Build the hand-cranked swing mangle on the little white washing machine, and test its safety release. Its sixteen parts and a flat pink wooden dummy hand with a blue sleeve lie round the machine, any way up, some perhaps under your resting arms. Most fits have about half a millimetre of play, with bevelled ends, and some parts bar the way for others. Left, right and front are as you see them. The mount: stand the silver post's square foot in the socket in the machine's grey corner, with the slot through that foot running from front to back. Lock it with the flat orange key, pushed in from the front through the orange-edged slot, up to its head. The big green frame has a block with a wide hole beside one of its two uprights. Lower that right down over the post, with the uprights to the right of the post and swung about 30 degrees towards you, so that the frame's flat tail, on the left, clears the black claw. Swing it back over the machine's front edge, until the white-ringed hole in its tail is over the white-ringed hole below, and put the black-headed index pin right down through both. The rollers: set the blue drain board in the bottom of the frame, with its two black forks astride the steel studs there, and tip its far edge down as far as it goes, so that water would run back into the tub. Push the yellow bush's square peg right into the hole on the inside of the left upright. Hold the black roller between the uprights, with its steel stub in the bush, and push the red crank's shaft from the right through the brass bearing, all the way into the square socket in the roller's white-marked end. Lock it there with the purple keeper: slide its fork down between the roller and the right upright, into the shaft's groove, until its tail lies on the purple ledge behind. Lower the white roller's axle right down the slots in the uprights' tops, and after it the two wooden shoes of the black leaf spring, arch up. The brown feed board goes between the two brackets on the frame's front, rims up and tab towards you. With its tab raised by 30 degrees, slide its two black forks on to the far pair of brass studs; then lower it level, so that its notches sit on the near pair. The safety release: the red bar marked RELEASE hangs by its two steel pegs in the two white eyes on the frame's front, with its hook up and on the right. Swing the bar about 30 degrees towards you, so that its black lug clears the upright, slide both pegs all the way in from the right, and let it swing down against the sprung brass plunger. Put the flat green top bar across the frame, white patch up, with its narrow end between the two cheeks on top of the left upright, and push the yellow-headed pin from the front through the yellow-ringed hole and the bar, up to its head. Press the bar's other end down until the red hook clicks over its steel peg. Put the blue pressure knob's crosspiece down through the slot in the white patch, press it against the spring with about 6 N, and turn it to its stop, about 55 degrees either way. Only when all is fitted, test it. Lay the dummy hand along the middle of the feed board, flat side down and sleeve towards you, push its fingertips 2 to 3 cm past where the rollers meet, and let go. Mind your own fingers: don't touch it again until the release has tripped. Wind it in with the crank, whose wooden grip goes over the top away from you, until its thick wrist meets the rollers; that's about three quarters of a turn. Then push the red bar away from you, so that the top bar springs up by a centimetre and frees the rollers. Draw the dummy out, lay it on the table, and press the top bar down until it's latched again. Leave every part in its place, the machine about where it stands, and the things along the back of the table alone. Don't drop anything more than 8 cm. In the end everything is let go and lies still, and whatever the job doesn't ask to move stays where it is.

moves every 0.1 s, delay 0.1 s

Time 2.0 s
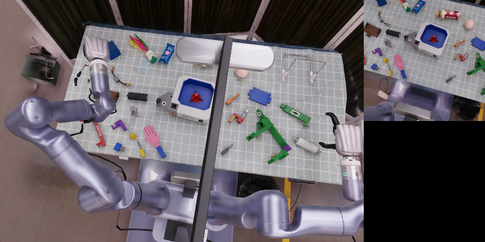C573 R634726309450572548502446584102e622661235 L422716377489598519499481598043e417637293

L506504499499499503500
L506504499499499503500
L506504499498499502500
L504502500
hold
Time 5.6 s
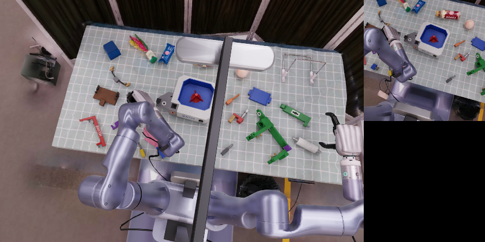C573 R634726309450572548502446584102e622661235 L447766344451587491483501599043e468685311

hold
L500501500500500500460
L500501501500500500460
L500500500500500500486
L500501500500500500485
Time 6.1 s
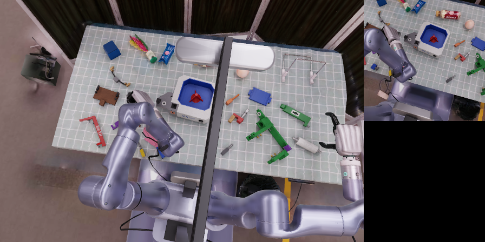C573 R634726309450572548502446584102e622661235 L446767344451587491483501599021e468686311

L500501500500500500485
hold
hold
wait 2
R485498501502496502460 L500490500
R470496502503492503460 L500480500
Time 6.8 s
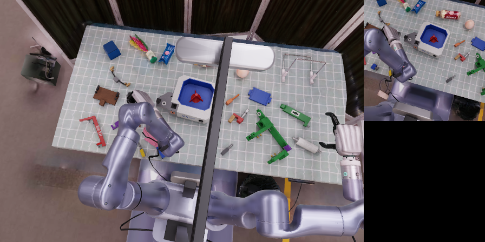C573 R633726309449572547501446584091e622661235 L446767344451587491483501599021e468685311

R462496503504491504462 L499472503
R477497502502495503481 L499482503
R477497501502494503493 L504484511502501496490
R470495502503492504500 L508482519502502492490
R463495502504491505500 L510477525503502491490
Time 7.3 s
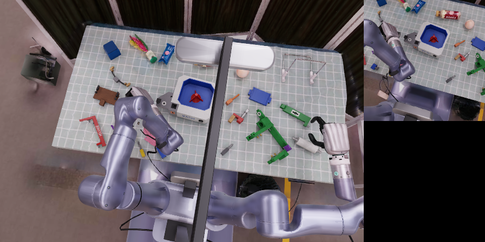C573 R619724310440567543494442581040e622662236 L447758346454588491485502599021e465677313

R478497501503495503500 L506486515501502495490
R478497501502495503500 L508490515501503493490
R470496502503492503500 L512490518501503489490
R462495503504490504500 L514486524503503487490
R477497502503495503500 L508491514502502492490
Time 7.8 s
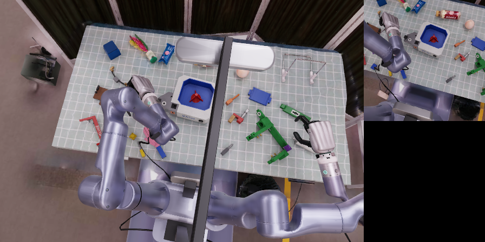C573 R604723311431561538487438577040e623664237 L452752355468595495490502599021e458666314

R477496502503495503500 L509492512502502492490
R470495502503492504500 L513491515502503489490
R462494503504490505500 L516487520503504487490
R478496502503495503500 L509491512502503493490
R477496501502495503500 L509492510501503493490
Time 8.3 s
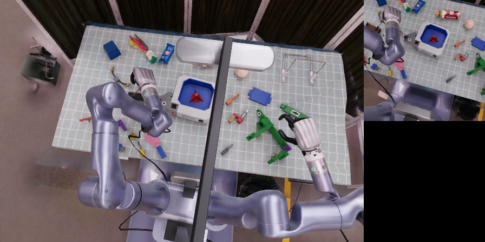C573 R590721312423556532481433572040e623667240 L458748362484599499496501600021e450659314

R470495502503492504500 L514491512501503489490
R462495502504490505500 L517487516503503487490
R477497502503495503500 L510491509502502492490
R477496502502494503500 L510492507501503492490
R470496502503492504500 L515491509502503489490
